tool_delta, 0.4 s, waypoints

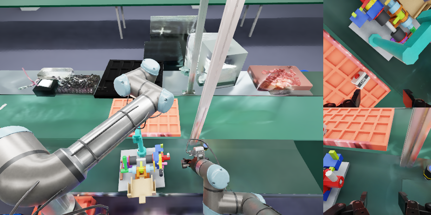R 149 870 426, -19 78 60, 98 7 21, 56. L -140 680 591, -32 95 3, -66 -20 -72, 74. Camera 974, 0 73 68, 100 0 0

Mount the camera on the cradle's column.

R506536501497487566499 L486479526492484473499
